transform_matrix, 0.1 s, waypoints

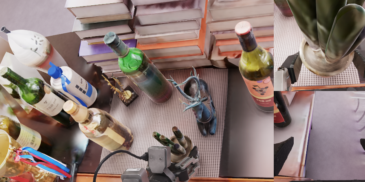R 409 -226 151, 78 9 -62, 14 -99 4, 100. L 375 124 76, 73 8 -68, 11 -99 0, 68. Camera 155 -212 859, 37 50 -78, 22 -87 -45
right matrix: 0.611 0.137 0.779 0.409 0.113 -0.990 0.086 -0.226 0.783 0.035 -0.621 0.151; gripper: 0.100
left matrix: 0.678 0.108 0.727 0.375 0.075 -0.994 0.077 0.124 0.732 0.003 -0.682 0.076; gripper: 0.068

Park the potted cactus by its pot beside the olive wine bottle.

left matrix: 0.668 -0.076 0.740 0.383 -0.051 -0.997 -0.056 0.063 0.742 0.000 -0.670 0.082; gripper: 0.027
